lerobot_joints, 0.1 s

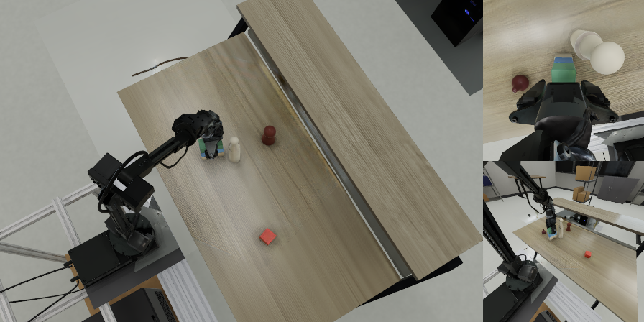R joints 25 7 28 -2 55 39, 260 114 77, 0 0 -100, -28 -96 0, 49. Camera 150 -235 1105, 15 25 -96, 87 -49 1
{"j1.pos": 24.5, "j2.pos": 6.5, "j3.pos": 28.2, "j4.pos": -1.6, "j5.pos": 55.3, "j6.pos": 39.4, "grip.pos": 98}

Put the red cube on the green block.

{"j1.pos": 25.1, "j2.pos": 3.7, "j3.pos": 25.6, "j4.pos": -1.6, "j5.pos": 60.1, "j6.pos": 39.4, "grip.pos": 100}
